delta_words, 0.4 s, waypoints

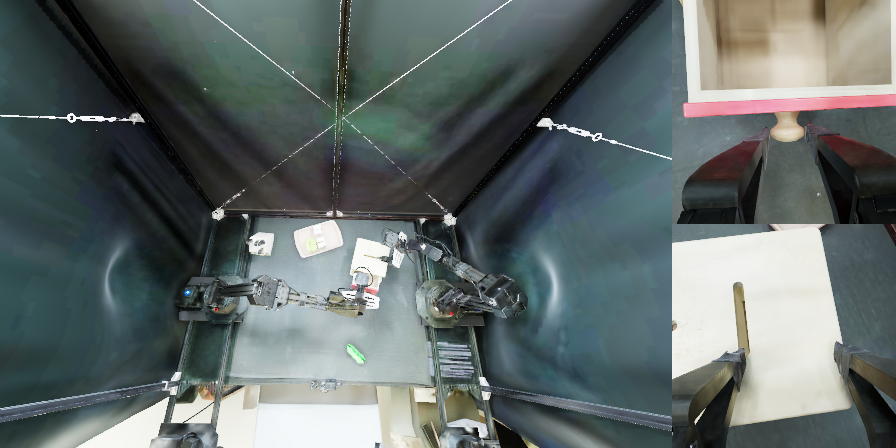R 229 1120 417, -65 72 23, 33 -1 94, 60. L 149 1183 240, 27 85 45, 96 -20 -21, 24. Camera 1241, 2 90 44, 100 -3 0

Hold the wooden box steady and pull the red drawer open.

R right 4 down 12 near 8 tipnear 1 ccw 1 tipright 2 L left 8 up 2 near 30 cw 1 close 6
